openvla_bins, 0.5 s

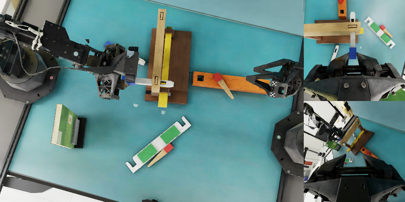R 278 -75 807, -83 -22 51, 55 -44 71, 62. L -72 -63 880, 47 22 85, -10 98 -19, 24. Camera 979, 0 -23 -97

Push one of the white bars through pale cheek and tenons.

128 128 128 128 128 128 248 128 130 130 127 124 126 0
